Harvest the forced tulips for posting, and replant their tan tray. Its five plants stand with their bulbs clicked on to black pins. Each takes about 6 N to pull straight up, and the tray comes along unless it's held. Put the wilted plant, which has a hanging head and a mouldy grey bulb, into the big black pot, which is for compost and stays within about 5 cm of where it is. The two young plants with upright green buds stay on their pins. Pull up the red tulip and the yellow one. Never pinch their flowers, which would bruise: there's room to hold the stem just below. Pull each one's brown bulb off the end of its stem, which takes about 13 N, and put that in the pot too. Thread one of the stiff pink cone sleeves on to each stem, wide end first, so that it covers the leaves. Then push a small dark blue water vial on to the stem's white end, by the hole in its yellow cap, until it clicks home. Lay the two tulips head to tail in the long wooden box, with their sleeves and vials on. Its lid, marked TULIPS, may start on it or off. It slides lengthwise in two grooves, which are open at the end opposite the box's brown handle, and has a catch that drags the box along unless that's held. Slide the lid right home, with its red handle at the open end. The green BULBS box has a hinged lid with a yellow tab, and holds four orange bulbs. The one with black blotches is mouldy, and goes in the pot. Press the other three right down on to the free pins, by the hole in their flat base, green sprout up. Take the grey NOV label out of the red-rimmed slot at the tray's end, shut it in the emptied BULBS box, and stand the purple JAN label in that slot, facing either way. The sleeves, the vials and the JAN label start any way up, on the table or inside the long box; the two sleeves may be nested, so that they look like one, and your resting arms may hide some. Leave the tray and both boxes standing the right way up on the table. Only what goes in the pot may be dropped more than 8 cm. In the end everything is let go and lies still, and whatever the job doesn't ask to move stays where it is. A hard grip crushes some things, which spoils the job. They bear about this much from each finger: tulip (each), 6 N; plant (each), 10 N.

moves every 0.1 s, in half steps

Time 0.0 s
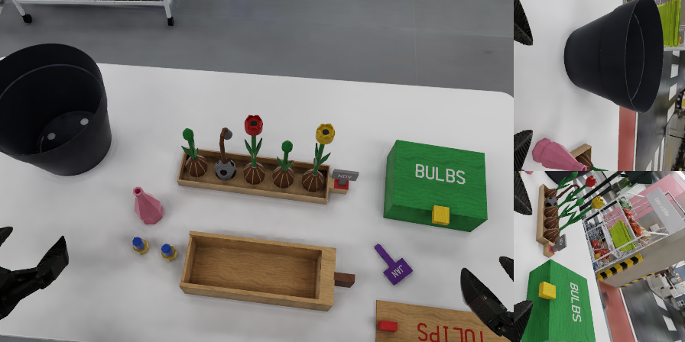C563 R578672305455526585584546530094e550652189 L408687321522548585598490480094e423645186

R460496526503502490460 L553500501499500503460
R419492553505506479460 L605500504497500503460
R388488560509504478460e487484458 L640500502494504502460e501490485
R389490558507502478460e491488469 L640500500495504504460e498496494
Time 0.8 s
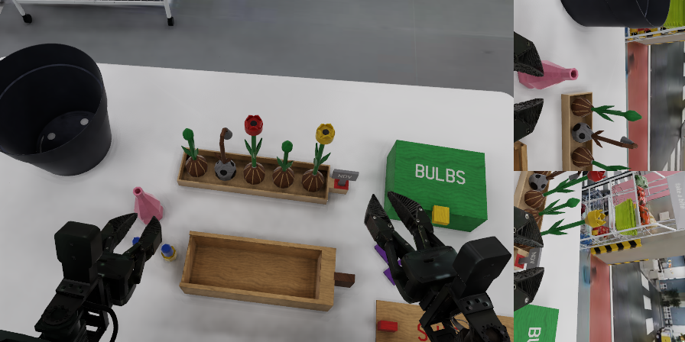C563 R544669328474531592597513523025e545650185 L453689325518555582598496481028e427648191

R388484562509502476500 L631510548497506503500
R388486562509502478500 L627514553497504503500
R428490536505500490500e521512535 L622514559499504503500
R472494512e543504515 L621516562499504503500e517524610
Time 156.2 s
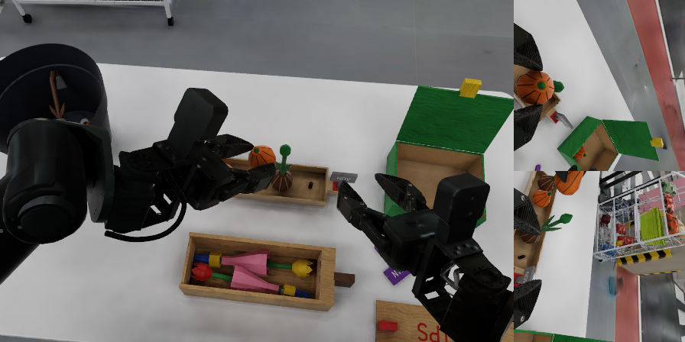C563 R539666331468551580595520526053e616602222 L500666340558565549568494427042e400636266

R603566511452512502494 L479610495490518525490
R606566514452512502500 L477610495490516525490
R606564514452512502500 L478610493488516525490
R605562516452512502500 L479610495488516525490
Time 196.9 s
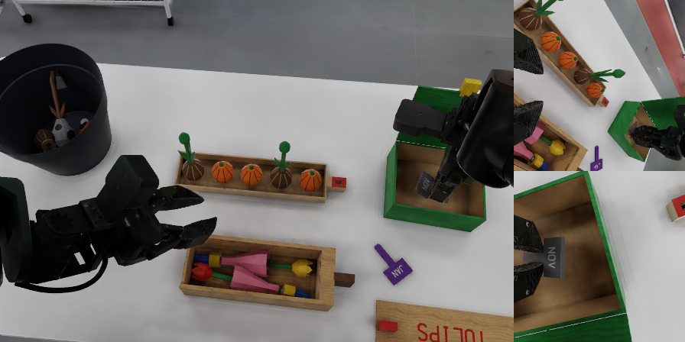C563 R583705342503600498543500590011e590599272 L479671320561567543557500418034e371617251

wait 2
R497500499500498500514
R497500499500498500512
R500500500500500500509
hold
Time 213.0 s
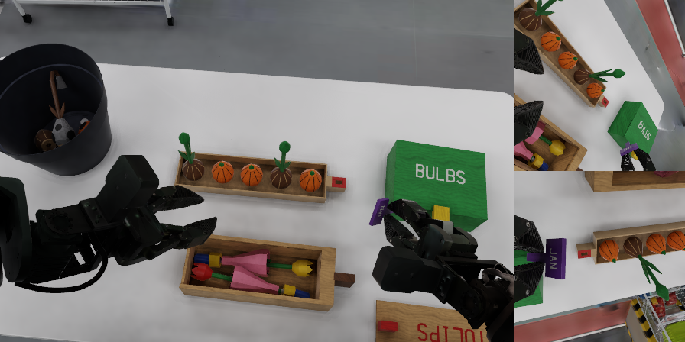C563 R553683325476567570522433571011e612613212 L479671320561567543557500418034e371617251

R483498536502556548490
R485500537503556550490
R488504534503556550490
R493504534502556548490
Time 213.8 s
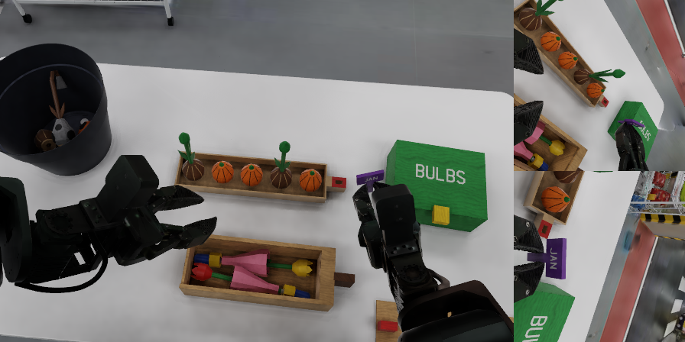C563 R547688339501553585598483510011e565652204 L479671320561567543557500418034e371617251

R496530537513556549490
R498522520506532530490
R500506506501510508490e491502505
R510494505e514500504
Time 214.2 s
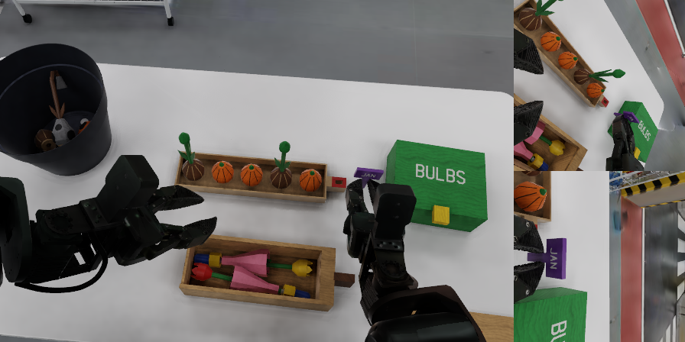C563 R546692342509551586600499490011e550655204 L479671320561567543557500418034e371617251

R504494505
R504494505
R504494505
R503494503
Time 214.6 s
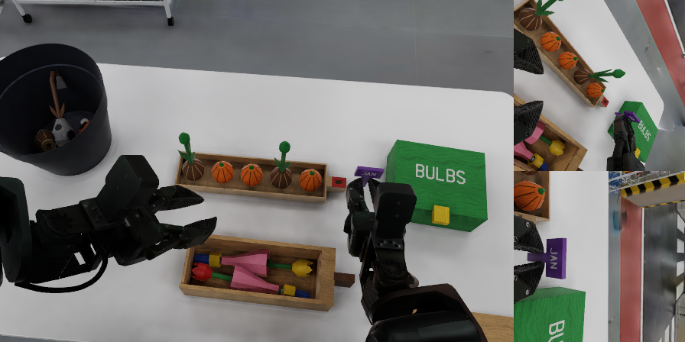C563 R547691343509550586600499490011e551655204 L479671320561567543557500418034e371617251

hold
hold
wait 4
R483504506498498501490
R470508512496498499490
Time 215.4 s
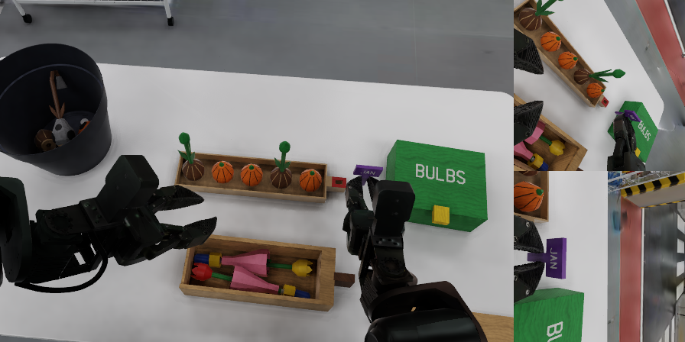C563 R546691343509551586600499490011e551655205 L479671320561567543557500418034e371617251

R464508512
R470506510e522500522
R479506505497500499490e536498519
R487508505
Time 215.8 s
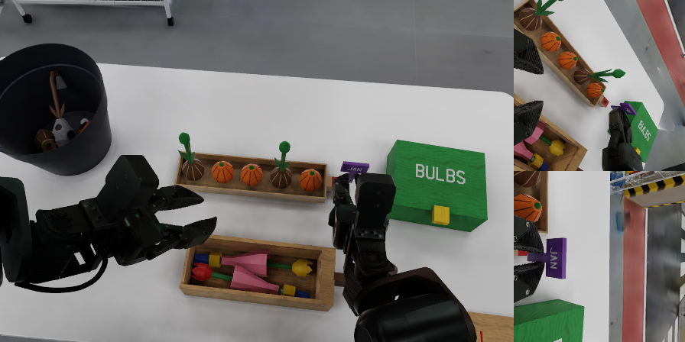C563 R541692345509552585600498490011e553656209 L479671320561567543557500418034e371617251

R485510505
R489512504e523498511
R489510504e532496514
R491510503
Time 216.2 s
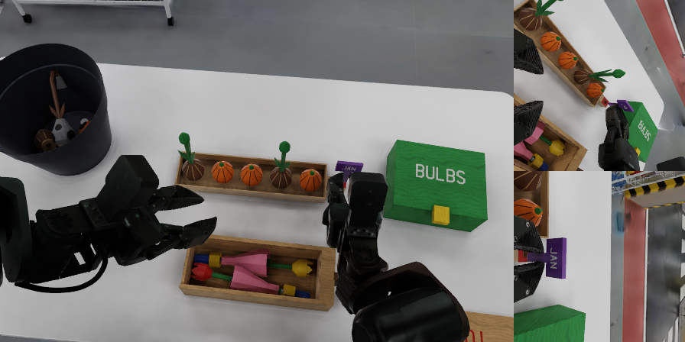C563 R538694346509552585600498490011e557655211 L479671320561567543557500418034e371617251

R488510502
R492506503
R496502501e511498507
Re513498506
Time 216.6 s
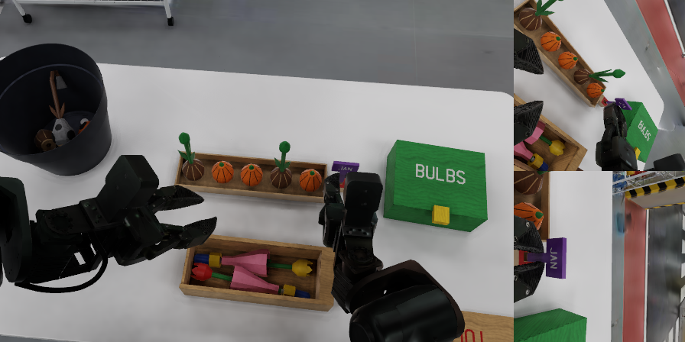C563 R537695347509552585600498491011e558655212 L479671320561567543557500418034e371617251

hold
hold
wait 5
R500508500
R500516500
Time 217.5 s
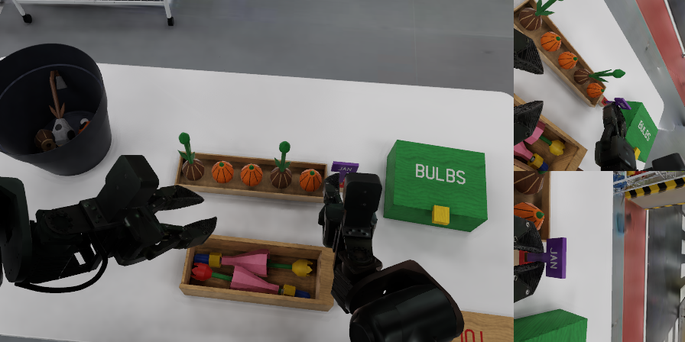C563 R537696347509552585600498491011e559655213 L479671320561567543557500418034e371617251

R502520499
R502518499e526494508
R502514499e531494510
R502514499
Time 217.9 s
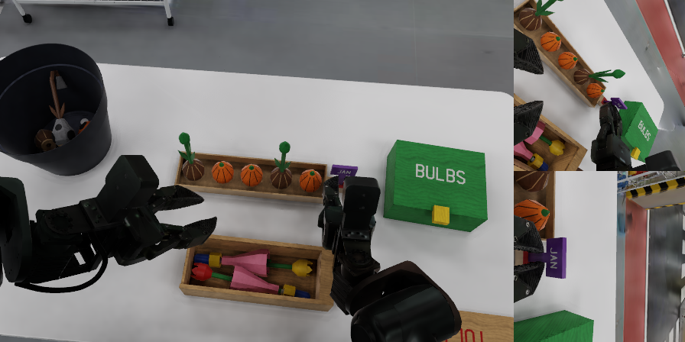C563 R537699347509552585600498491011e562654213 L479671320561567543557500418034e371617251

R500512500
R500514500
R500512500
R500506500e515496506
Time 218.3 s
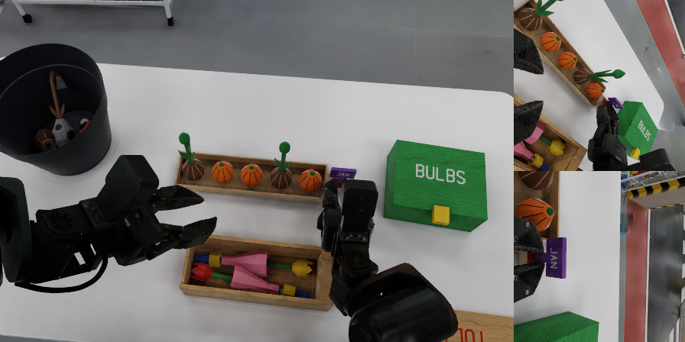C563 R537701347509553585600498491011e562654214 L479671320561567543557500418034e371617251

Re515496506
hold
hold
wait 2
R502500499498500501514
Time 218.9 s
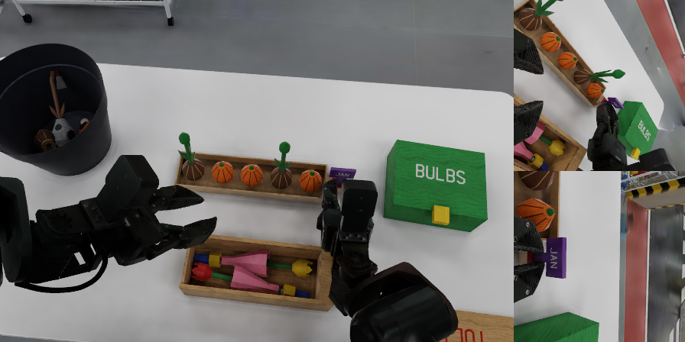C563 R537701347509553584600498491011e564654214 L479671320561567543557500418034e371617251

R502500499498500501514
R501498502500500500511
R500500500500500500505
hold
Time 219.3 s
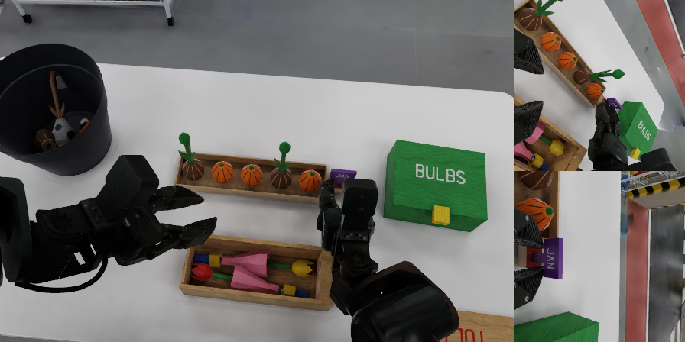C563 R537701347509553584600498491023e564654214 L479671320561567543557500418034e371617251

hold
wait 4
R497500478 L545514476499512503500
R496500457 L587528453499524503500
R499474443498492501500 L610534439498530501500
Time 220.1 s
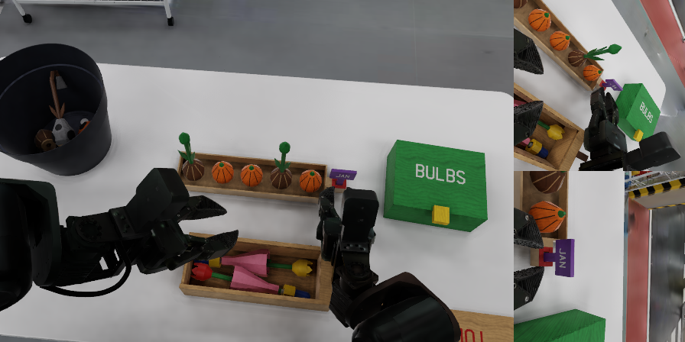C563 R537701341508554584600498492023e567652210 L491674315565567536548501412034e378624255

R507446440497486499500 L607536442499528503500
R537430460497464497500 L607534442499530503500
R558436471490442497500 L606534440499530503500
R587432482490438491513 L604538441499528503500e582542529
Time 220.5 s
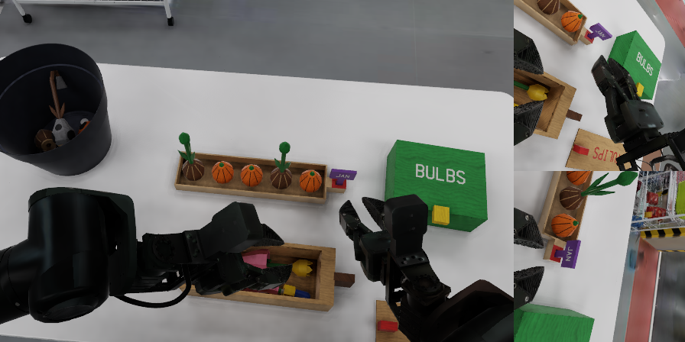C563 R543689332481559579597499524025e588640206 L513681303570568522529501404034e393633263

R581434484490436491513 L604538441499528503500e586538527
R581436483490436491510 L604538441499528503500
R585438483490438491500 L602536441499530503500
R583440482489438491500e561394534 L602536441499530503500
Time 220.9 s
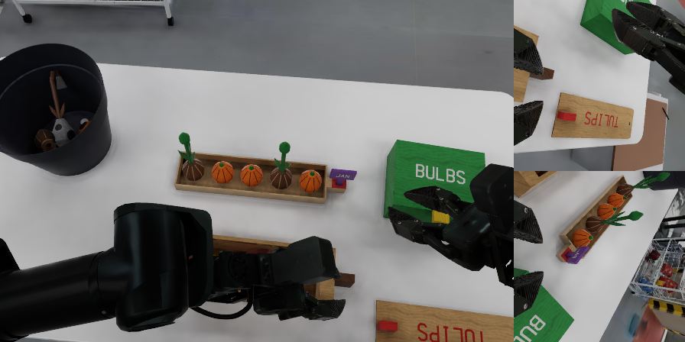C563 R557677326449566555573500568036e611615211 L535688291572569506508501400034e411638270

R583442482489438491500e536422543 L602538446499528504500
R554464496496466495500 L603540443499528504500
R523490507501494497500 L601538444499528504500e603500515
R497504497 L557526468501516502500e561502504
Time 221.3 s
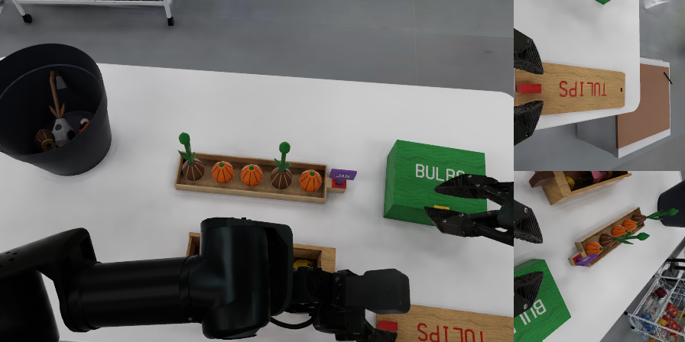C563 R566671325441569542558500582036e615607215 L555694280571570492489500401034e429638274

L516510492
L496506506
L497502503
L497502503
L497502503
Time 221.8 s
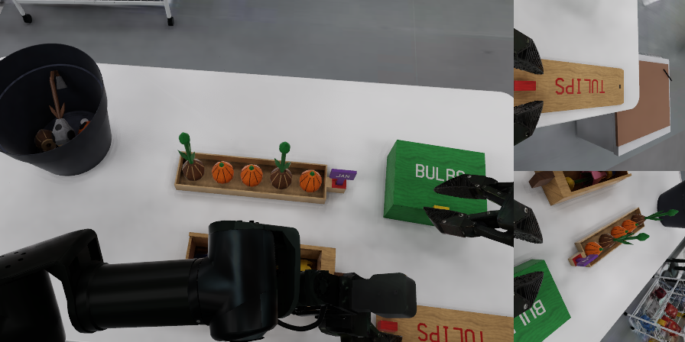C563 R565671325441569541557500582036e615607215 L556695280570571492488500401034e431638274

L498502501
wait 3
L500520500
L499538503
L495544498
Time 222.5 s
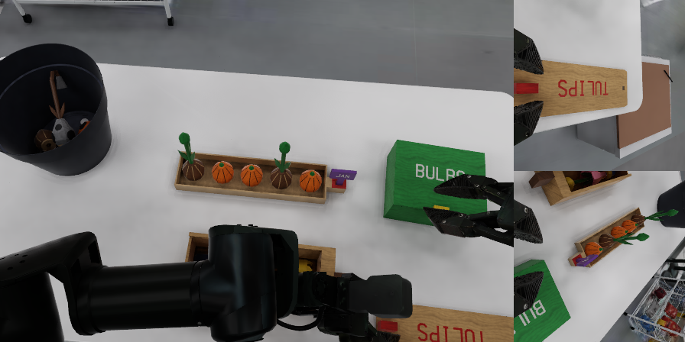C563 R565671325441569541557500582036e615607215 L556699280571570493488501401034e431639274

L495536498
L497526497499502503500
L499522498
L502516499
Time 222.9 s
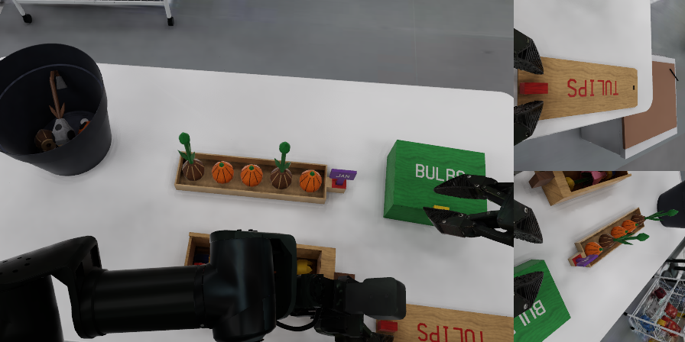C563 R565671325441569541557500582036e615607215 L556704280570571492488501401034e431639273

L501514497
L501516496
L502518493
L502514495
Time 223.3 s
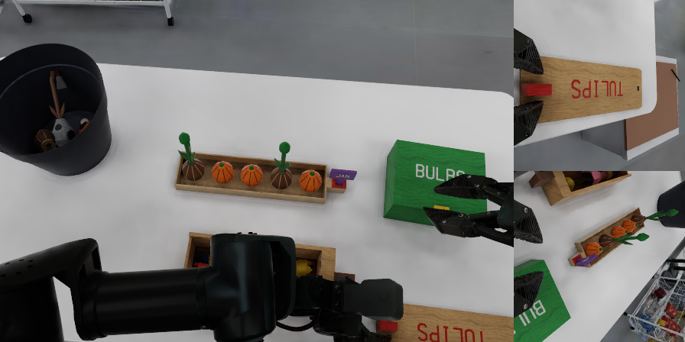C563 R565671325441569541557500582036e615607215 L556707281570571492488501401034e431640272

L502508495
L502502495
L502500495
L502500495
L502500495
L502500495
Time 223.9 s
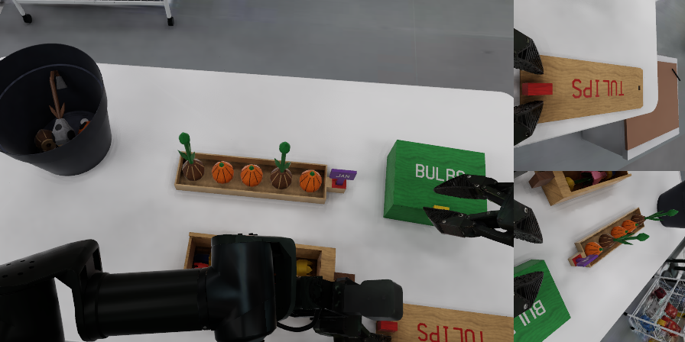C563 R565671325441569541557500582036e615607215 L556708281570571492488501401034e431640272

hold
hold
hold
hold
L500500500500500500466
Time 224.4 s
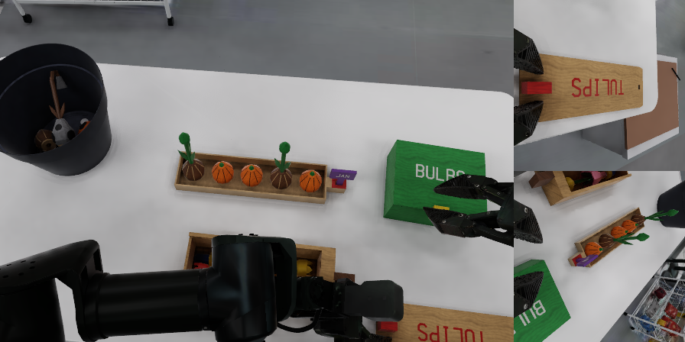C563 R565671325441569541557500582036e615607215 L556708280570571492488500401029e431640272

L500500500500500500466
L500500500500500500476
L500500500500500500487
L500500500500500500487
L500500500500500500487
L498478501
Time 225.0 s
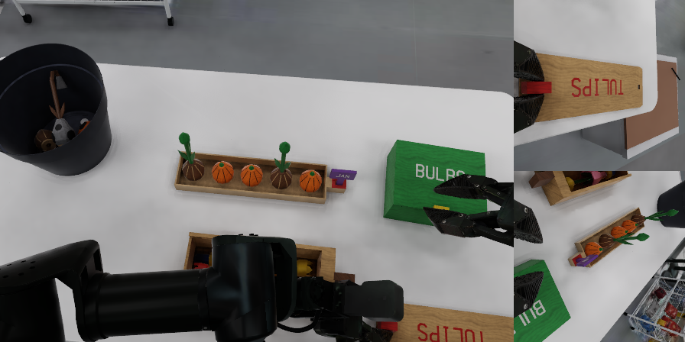C563 R565671325441569541557500582036e615607215 L556708280570571491487500401014e431640273

L498456501
L493428511
L483414519
L478406522
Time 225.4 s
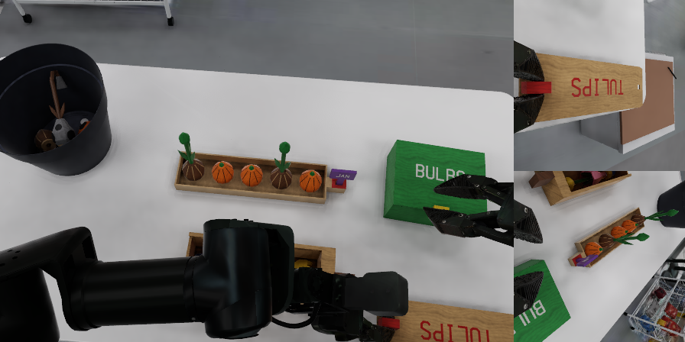C563 R565671325441569541557500582036e615607215 L553695280569572491487499401014e429637275

L476402521
L487438517
L498474513
L498498505
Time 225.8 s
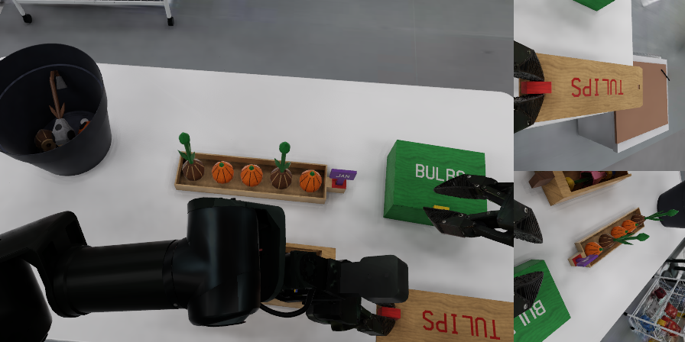C563 R565671325441569541557500582036e615607215 L551685282570571491487500401014e427635278

L499498503
L499498503
L499496503
L499498503
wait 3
L453496523
L405492544
L384490557
L391486551
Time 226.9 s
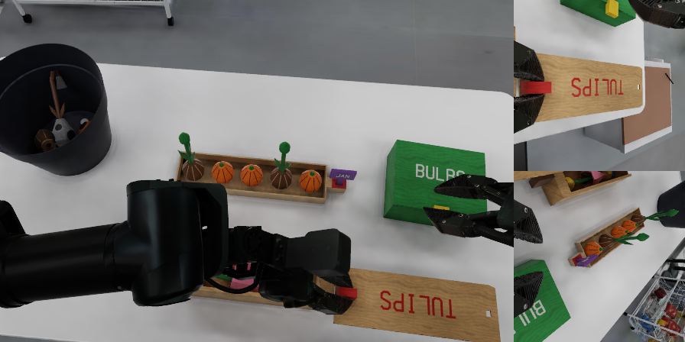C563 R565671325441569541557500582036e615607215 L532684291570571491487500401014e409630277

L387490548499500498490
L385492546e400468463
L381494541e406470454
L382496532
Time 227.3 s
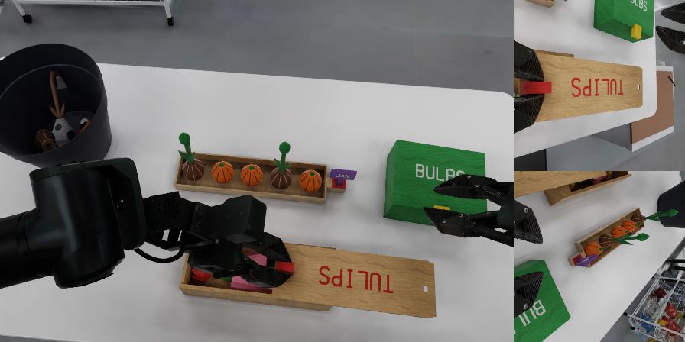C563 R565671325441569541557500582036e615607215 L508682300570571491487500401014e388622271

L379500525
L378502519
R480512484498492494500 L376504515
R458524466496482489500 L374504516
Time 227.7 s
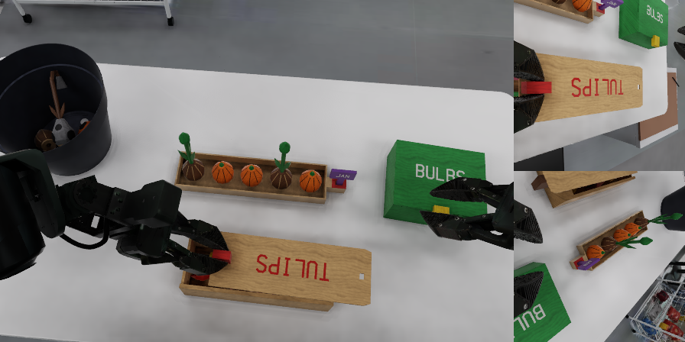C563 R564672324441570540556499583036e615607215 L486681303571570491487500401014e374612261

R446528455494476487500 L372506515
R449528456494476487500 L372506515e454456442
R450528458496478489500 L372508515e465460447
R448528459496478489500 L372508515
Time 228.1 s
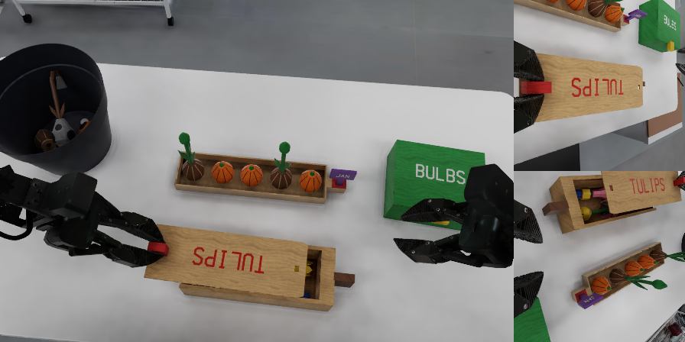C563 R553679313443578526539498592036e614608218 L457681307571570491487501401014e364602250

R447528457496476489500 L369508514
R445526458496476489500 L371508513
R447528457494478489500 L371508513
R445526458496478489500 L370506516
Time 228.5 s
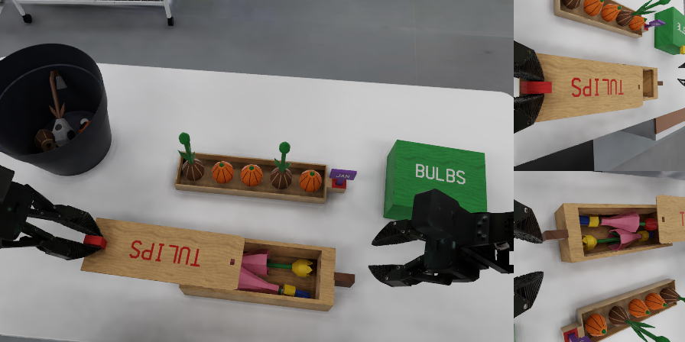C563 R543686304447584514524499597036e612612221 L432681310571570491487501401014e361596245

R448528459496476489500 L376514514
R445528458496476489500 L381522512
R467514478498486494500 L397534508
R487500492 L410542508
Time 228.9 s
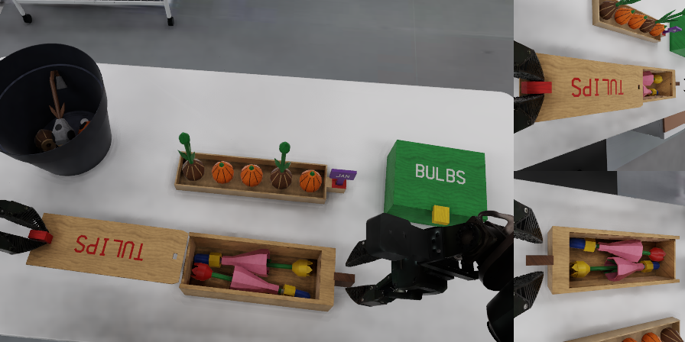C563 R534690298450587505511500599036e610616225 L409685313570571491487501401014e361598246

L452550502
L489552499e515544506
L506534494e510530499
L502512495
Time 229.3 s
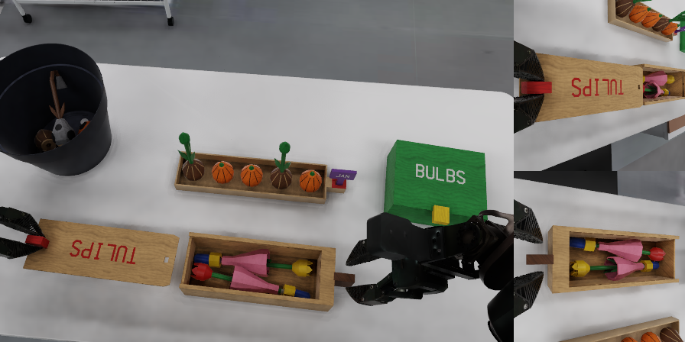C563 R534690298450587505511500599036e610616225 L406692313570571492488500401014e364605247

L497502499
L499504496
L499504496
L499504496
L501502496
hold
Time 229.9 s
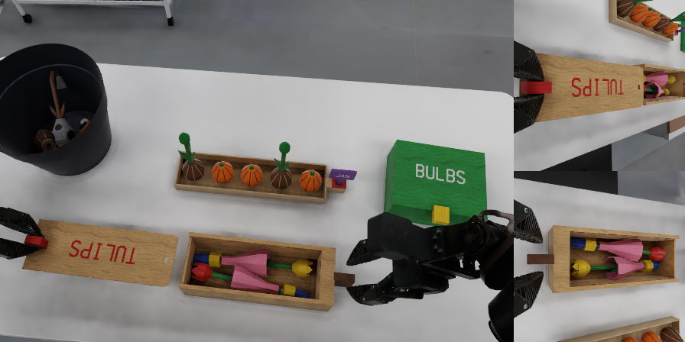C563 R535690298451587505511500599036e610616225 L406693313570571491488500401014e364605247

hold
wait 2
R498518501 L503502501
R499530503 L505504502
R496534499 L507504502
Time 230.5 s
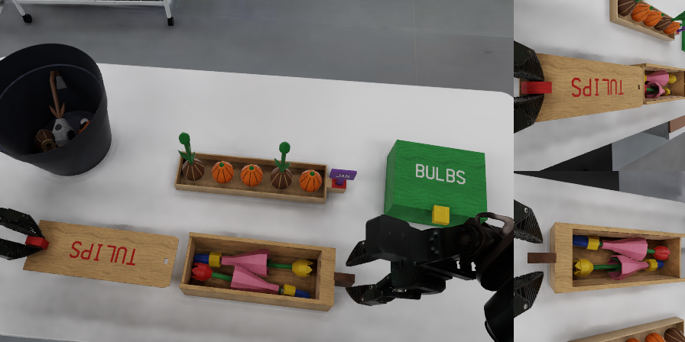C563 R535693298451587506511500599036e609617225 L406693313570571491488500401014e364605247

R496526499 L508502504
R496522499 L507502502
R496512499 L505500502
R497510499 L507500502500498500490
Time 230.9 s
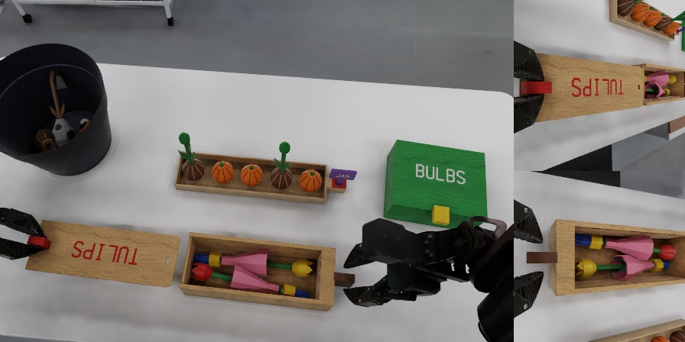C563 R535697299451587505511500599036e608619225 L407693313570571491488500401014e364605247

R497512499 L508502504
R497514499 L506502500
R496514499 L506504500
R496514499 L509504501
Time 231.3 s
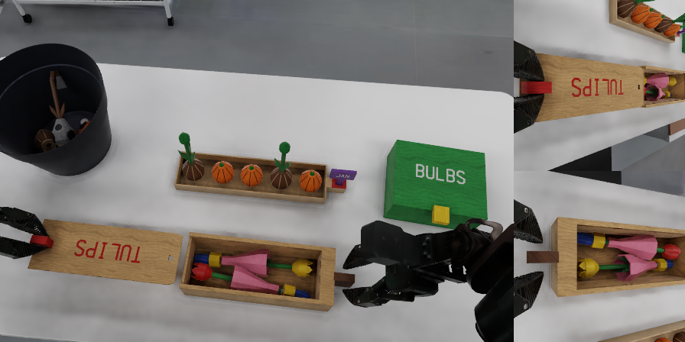C563 R535699299451587505511500599036e608620225 L407694313570571492489500401014e364605247

R497510497 L506502500
R497504499 L504500501
hold
R497500499500500500464
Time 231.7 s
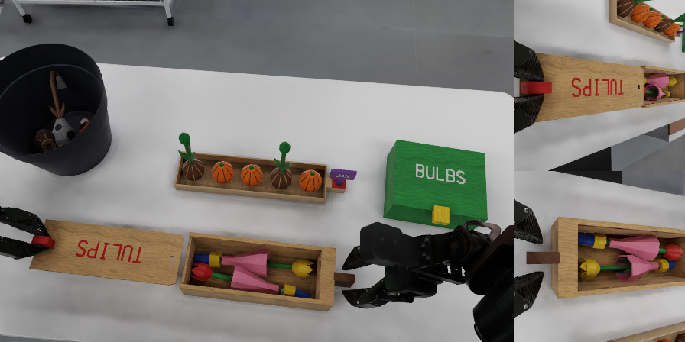C563 R535700298451587505511500599031e608620225 L408694313570571492489500401014e364605247

R496500499500500500464
R496500499500500500474
R497500499500500500487
R497500499500500500487
R498500501500500500487
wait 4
L503502501
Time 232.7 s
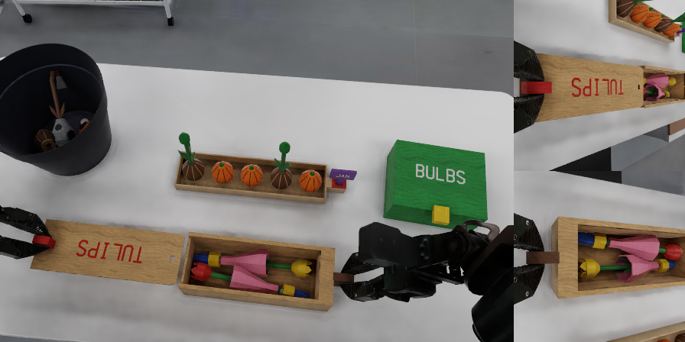C563 R534700299451587505511500599014e607620225 L408694313570571492488500401014e364605247

L503502501501500502490
hold
hold
L504500499
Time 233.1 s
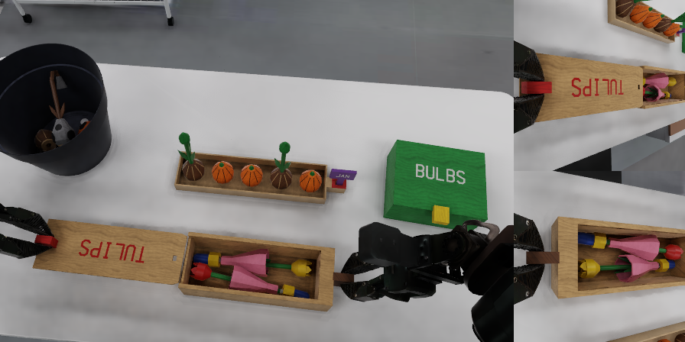C563 R534700299451587505511500599014e607620225 L409694314570571492489500401014e364605247

L512500498
L516500497
L513500495
L509500495
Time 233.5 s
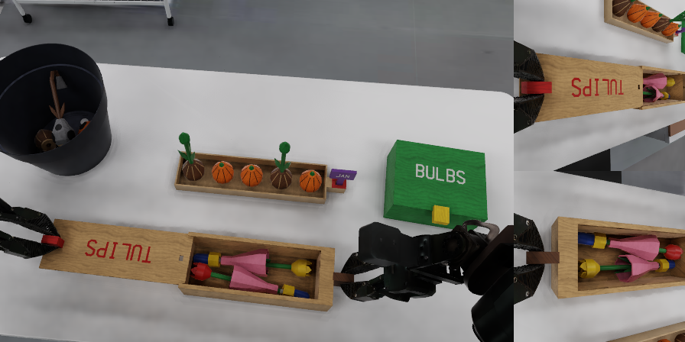C563 R534700299451587505511500599014e607620225 L412694313570571492489500401014e364605247

L509502497
L511502496
L511500496
L505500496
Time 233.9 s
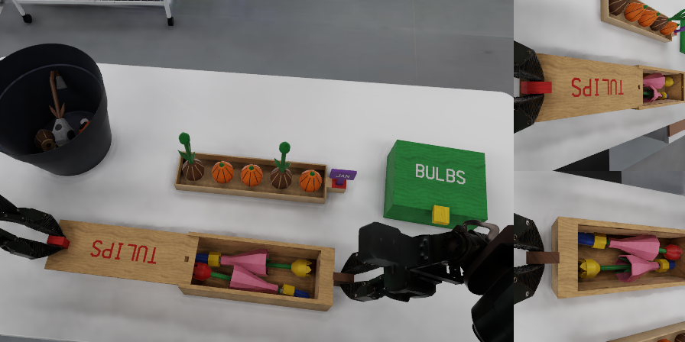C563 R534700299451587505511500599014e607620225 L414694313570571492488500401014e363604247

hold
L497502497
L497502497
hold
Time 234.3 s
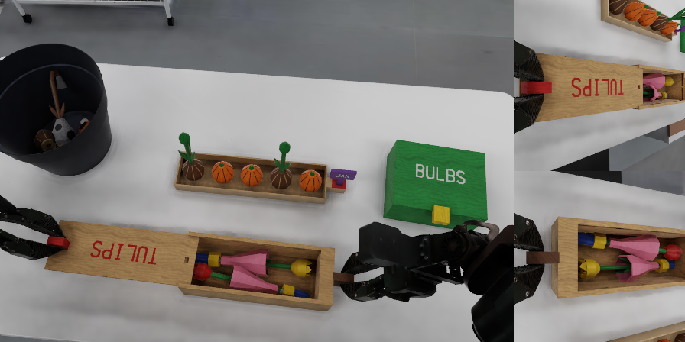C563 R534700299451587505511500599014e607620225 L414694313570571492489500401014e363604247

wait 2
L518500498
L537498496
L558496490
L571496490
